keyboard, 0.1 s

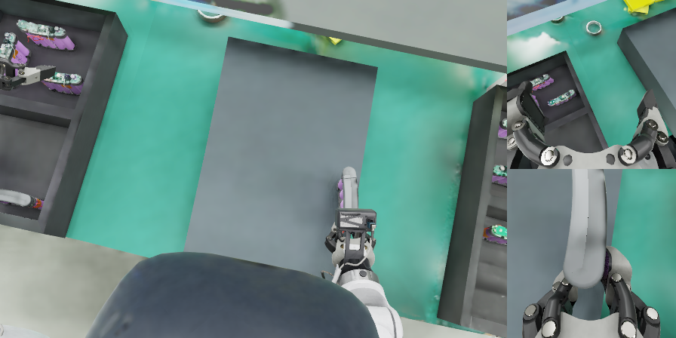R 191 897 93, 2 58 81, 100 1 -3, 23. L -383 669 358, 48 58 66, 81 0 -58, 121. Camera 1068, 0 98 22, 100 0 0

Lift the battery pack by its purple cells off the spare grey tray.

R> d21 w16 e1 x23
